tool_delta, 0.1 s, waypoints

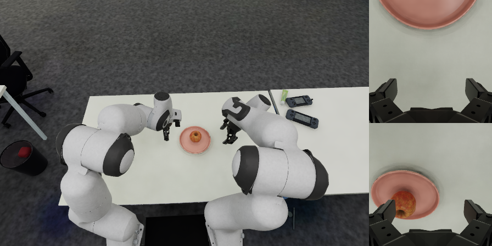R 215 963 559, -40 91 -2, 5 1 -100, 85. L -103 1018 608, 0 100 -1, 5 -1 -100, 85. Camera 1138, 0 83 55, 100 0 0

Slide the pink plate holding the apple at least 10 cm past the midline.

done
